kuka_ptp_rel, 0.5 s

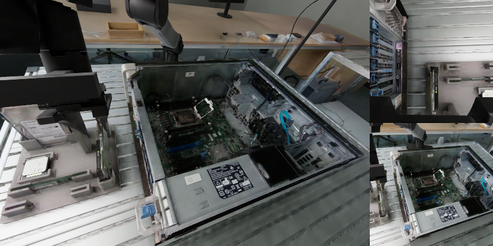R joints -18 144 151 -77 -16 -34, 501 -138 137, 39 16 -91, 33 -94 -2, 36. Camera 705 8 410, -66 11 -74, -1 99 16

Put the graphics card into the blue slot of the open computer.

PTP_REL {A1 1.73, A2 7.83, A3 1.96, A4 4.37, A5 2.84, A6 0.20}
GRIP(36.8)
